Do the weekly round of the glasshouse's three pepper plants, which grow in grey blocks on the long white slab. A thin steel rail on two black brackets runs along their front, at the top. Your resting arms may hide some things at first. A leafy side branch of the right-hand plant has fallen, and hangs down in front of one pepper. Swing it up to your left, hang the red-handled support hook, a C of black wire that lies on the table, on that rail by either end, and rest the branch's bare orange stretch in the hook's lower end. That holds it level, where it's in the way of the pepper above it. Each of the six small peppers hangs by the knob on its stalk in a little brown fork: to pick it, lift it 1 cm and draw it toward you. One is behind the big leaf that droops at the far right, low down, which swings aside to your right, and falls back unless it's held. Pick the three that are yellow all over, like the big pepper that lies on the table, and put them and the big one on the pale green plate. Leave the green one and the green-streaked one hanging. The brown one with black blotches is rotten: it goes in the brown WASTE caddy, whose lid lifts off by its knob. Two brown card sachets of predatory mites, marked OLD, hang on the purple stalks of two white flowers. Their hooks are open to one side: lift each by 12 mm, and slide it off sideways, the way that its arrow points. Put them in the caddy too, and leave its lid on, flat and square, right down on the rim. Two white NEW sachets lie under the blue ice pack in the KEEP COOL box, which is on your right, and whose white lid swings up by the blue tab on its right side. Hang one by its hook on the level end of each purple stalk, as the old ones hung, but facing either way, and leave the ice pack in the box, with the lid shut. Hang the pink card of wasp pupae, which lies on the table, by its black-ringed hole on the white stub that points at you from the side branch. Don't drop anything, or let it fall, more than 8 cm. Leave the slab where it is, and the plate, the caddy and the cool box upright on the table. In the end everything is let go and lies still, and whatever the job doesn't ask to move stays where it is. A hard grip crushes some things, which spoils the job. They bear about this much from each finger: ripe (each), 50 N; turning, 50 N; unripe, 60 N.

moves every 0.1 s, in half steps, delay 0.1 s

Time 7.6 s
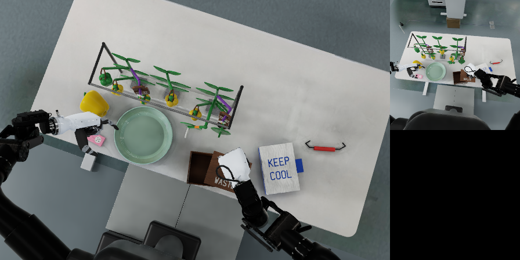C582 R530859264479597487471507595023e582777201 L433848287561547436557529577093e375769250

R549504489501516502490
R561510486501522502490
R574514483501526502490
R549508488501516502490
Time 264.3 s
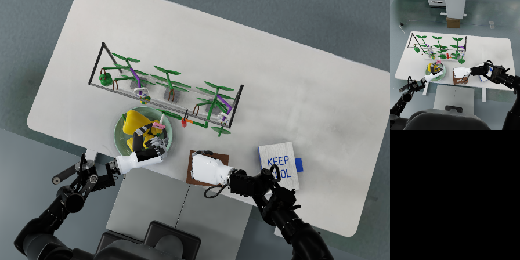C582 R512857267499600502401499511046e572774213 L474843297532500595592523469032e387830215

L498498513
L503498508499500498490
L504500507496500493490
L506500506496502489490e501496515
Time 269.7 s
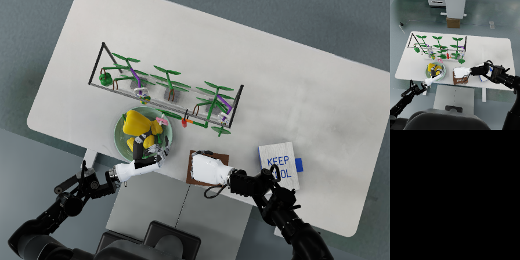C582 R512857267499600502401499511046e572774213 L474843291532500595595505468042e383828214

done
